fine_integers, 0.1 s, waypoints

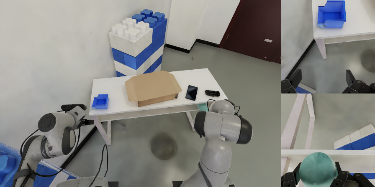R 588 -556 644, 75 10 -66, -14 99 -1, 66. L 348 366 934, 46 0 -89, 1 -100 0, 88. Camera -54 8 1706, 63 1 -78, -1 -100 -1
58801,-55574,64433,-1681,22834,634,6554,34764,36562,93386,30515,114,7438,8778

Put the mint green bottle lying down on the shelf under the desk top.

64375,-55269,63542,-1350,22959,599,2543,34764,36561,93388,30514,116,7439,8776
